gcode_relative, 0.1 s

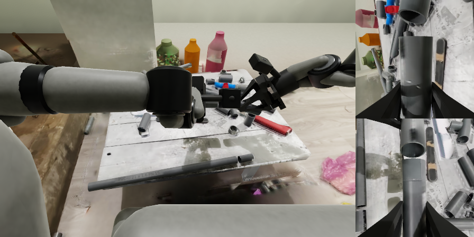R 432 -123 112, 0 75 -66, 100 -1 -1, 25. L 430 9 125, 69 -25 -68, -70 0 -71, 32. Base. Camera 64 58 440, 69 0 -72, 0 -100 0

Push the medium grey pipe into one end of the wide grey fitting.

T1 G91 G1 X0.1 Y1.0 Z0.9 A0.0 B0.0 C0.0 S0.0
T2 G91 G1 X-0.8 Y0.3 Z-1.5 A0.0 B0.2 C0.1 S0.0
